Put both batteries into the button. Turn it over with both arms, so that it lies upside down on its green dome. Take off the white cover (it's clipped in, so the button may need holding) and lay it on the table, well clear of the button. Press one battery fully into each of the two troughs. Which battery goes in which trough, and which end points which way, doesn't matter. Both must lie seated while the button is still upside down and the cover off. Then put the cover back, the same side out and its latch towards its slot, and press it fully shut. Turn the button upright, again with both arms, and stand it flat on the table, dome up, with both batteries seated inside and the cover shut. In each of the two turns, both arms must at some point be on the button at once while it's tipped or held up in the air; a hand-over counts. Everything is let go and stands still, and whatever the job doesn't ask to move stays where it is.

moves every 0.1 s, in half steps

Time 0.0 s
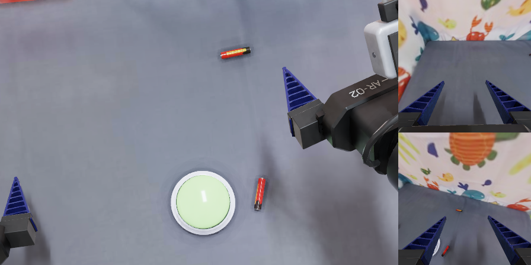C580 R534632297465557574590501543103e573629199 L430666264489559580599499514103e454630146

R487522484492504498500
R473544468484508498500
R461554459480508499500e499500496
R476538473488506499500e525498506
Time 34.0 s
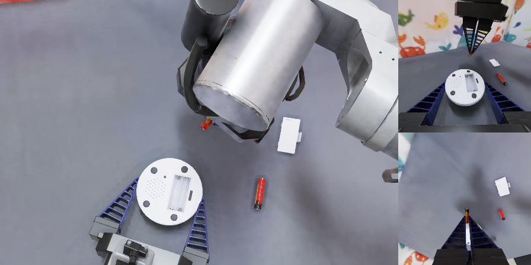C580 R503672285490599506579511440009e566595249 L490679265530524592595499470088e450629144

R471494435493466494500
R476494438495466495500
R482492467499480498500
R485496469499482498500
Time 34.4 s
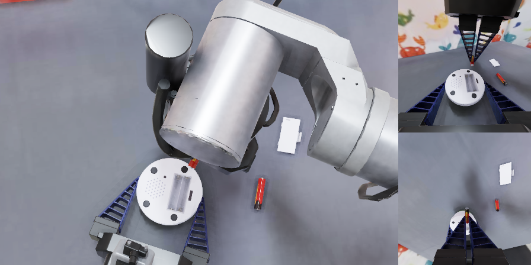C580 R500672274493600500590506456009e562596249 L490679265530524592595499470088e450629144

R484498465497478495500
R481500460497476497500
R490496483498488500500
R493500486499490498500
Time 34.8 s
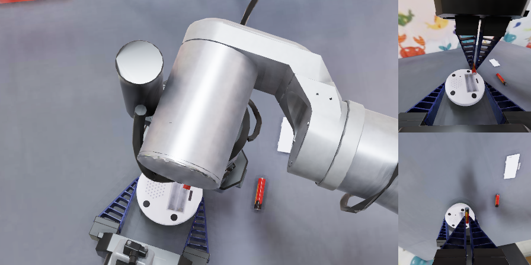C580 R497673267496600497595503468009e559596248 L490679265530524592595499470088e450629144

R492502484500488498500
R492502484500488498500
R494500490500492498500
R494500490500494500500
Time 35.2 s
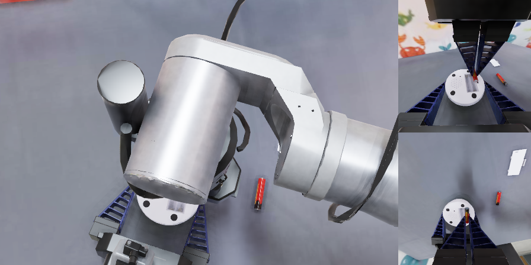C580 R496674264497600496597501474009e557597248 L490679265530524592595499470088e450629144

R494498492500492500500
R494500492498492500500
R494500492499494498500
R497498495500496498500
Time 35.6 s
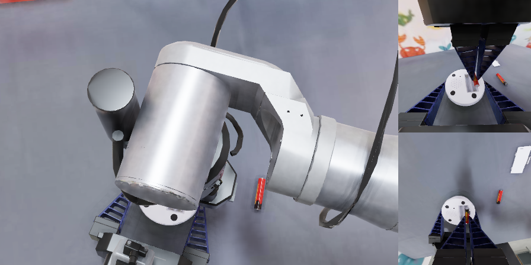C580 R495675262499600494598500479009e556597247 L490679265530524592595499470088e450629144

R496498499
R497496503
R497496503
R499496504
R499496504
R499496504
R499496504
hold
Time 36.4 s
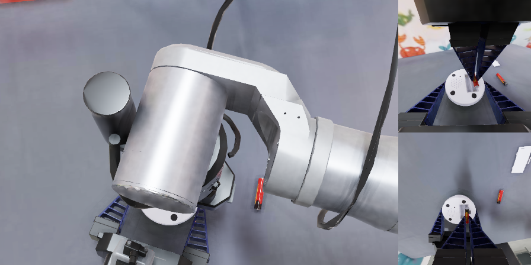C580 R495674261499600494598500480009e556597247 L490679265530524592595499470088e450629144

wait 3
R500506500
R500510500
R500514498
R499516496
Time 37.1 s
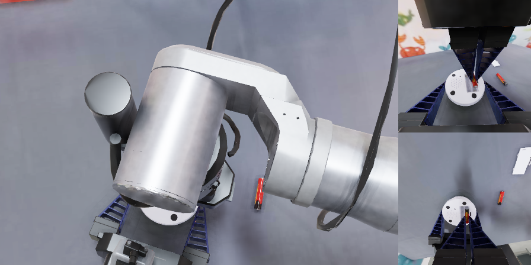C580 R495676262499600495598500480009e555597247 L490679265530524592595499470088e450629144

R499516496
R501510496
R501506496
R501504496
R501504496
R501504496
R501504496
R501504496
R500504498
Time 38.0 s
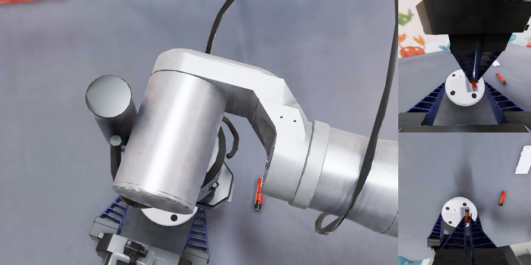C580 R495677262499600495598500480009e555597247 L490680265530524592595499470088e450629144

hold
hold
hold
hold
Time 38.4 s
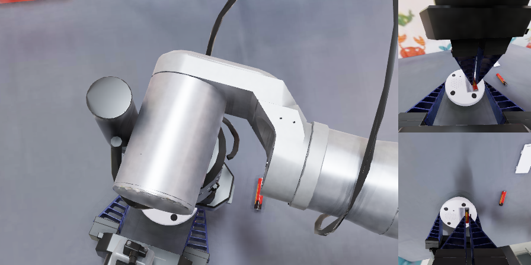C580 R495678261499600495598500480009e555598247 L490679265530524592595499470088e450629144

hold
R500498502502500500506
R500498502502500500506
hold
